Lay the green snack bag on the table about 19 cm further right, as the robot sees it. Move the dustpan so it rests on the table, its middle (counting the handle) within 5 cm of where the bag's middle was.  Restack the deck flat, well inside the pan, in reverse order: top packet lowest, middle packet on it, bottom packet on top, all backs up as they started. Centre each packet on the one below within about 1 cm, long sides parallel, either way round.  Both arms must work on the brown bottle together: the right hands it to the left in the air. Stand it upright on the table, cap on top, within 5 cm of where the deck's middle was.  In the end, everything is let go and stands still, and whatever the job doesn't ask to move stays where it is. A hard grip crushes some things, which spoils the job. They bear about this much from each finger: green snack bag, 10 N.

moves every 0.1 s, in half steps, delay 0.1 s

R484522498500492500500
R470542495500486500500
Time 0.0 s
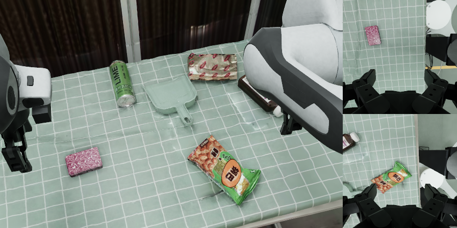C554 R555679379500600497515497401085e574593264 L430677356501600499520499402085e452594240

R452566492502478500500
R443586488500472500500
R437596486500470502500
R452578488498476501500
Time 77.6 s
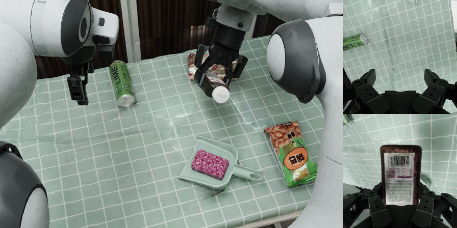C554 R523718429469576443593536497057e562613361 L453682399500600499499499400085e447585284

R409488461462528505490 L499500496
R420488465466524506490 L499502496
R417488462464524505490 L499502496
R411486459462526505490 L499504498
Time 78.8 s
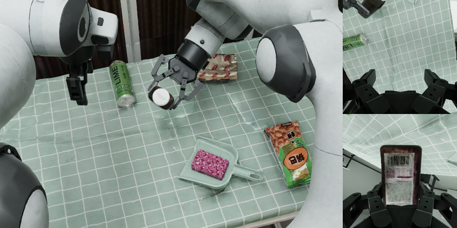C554 R489716415440541432580533450057e560621367 L453682399500600499498499400085e447585284

R415488452460526504490
R424490456464524503490
R421494455465526501490
R414496456463528501490
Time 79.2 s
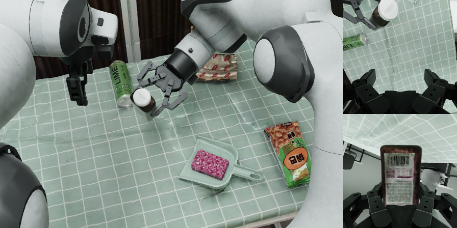C554 R478714410431528433573527437057e559622367 L453682399500600499498499400085e447585284

R423496460467526502490
R421496455465526501490
R420496457465526501490
R428496459467524500490
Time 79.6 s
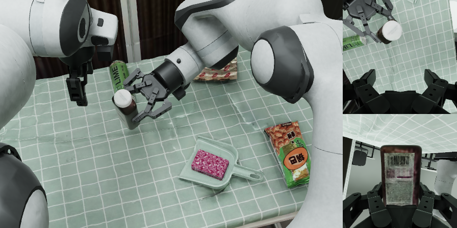C554 R467713405423515438563519425057e558622367 L453682399500600499498499400085e447585284

R433498463469522500490
R443498465473518499490
R452498471475516500490
R459500475478514498490
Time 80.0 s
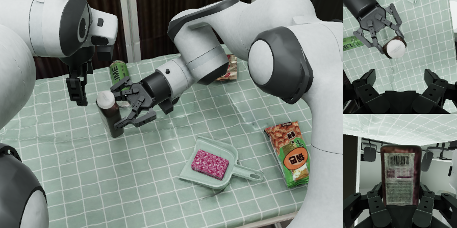C554 R458713401417506444556511418057e556622367 L453682399500600499498499400085e447585284

R466500479480512497490
R472502481484510496490
R476502482486510497490
R475500483486510497490
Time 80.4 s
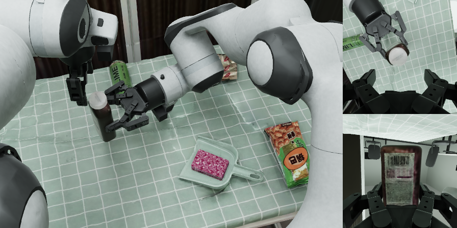C554 R455713400415503447553507415057e556623367 L453682399500600499498499400085e447585284

R474500481486508497490
R474500481486508497490
R480502482488506497490
R485502486488506497490
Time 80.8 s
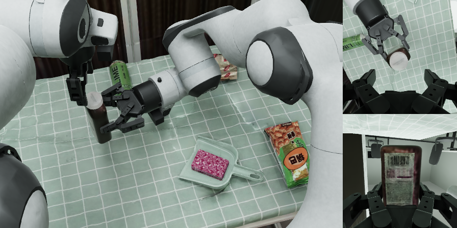C554 R452712399414500450550504414057e555623367 L453682399500600500498500400085e447585284

R491504487491504496490
R492504490493504496490
R492504490493502496490
R492502490493502496490
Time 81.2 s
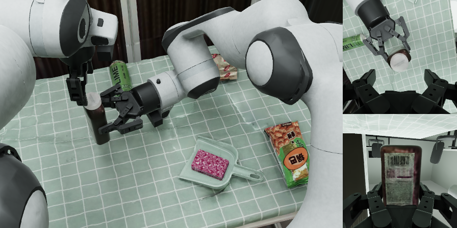C554 R452712399413500450550503413057e555623367 L453682399500600500498500400085e447585284

R492502490493502496490
R492502490493502496490
R492502490493502496490
R492502490493502496490
R492502490495502497490
R496502493
R499502496
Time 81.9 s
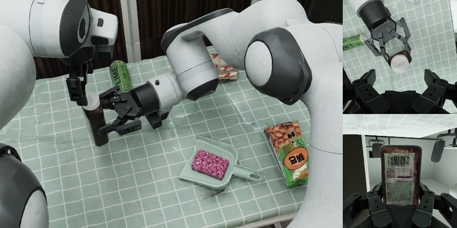C554 R451713397413499451549500413057e555623367 L453682399500600500498500400085e447585284

R500500500
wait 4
L500516500
L500530500
L500532500
L500536500
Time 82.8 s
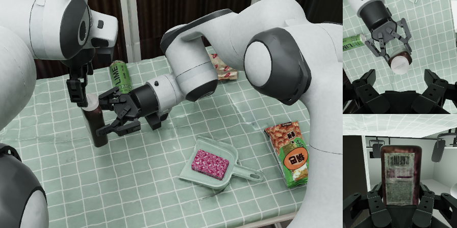C554 R451713398413499451549500413057e555623367 L453684398500600500499500400085e447585284

L500536502
R502496499 L499536504
R502496499 L499534506
L500530508
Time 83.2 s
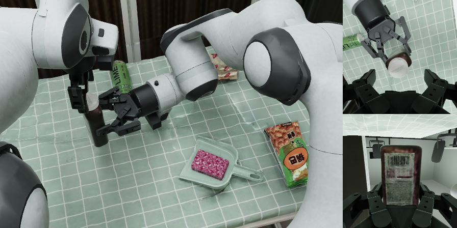C554 R451713398413500451549500413057e554622367 L453689398500600500499500400085e446585285

L500526508
L500526508
L498526508
L499522506
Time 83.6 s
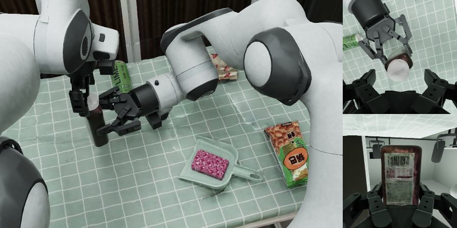C554 R451713397413500451549500413057e554622366 L453692398500600500499500400085e446586286

L499516506500500500475
L499512506500500500475
L498508508500500500479
L499506506500500500488
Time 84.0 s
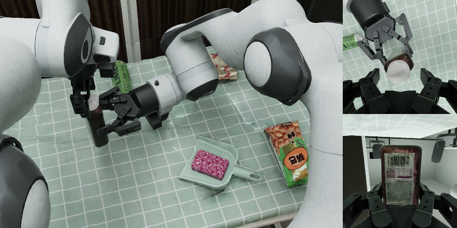C554 R451713397413500451549500413057e554622366 L453693398500600500499500400062e446586287

L499506506
L499506506
L499506506
L499506506
L499506506
L499506506
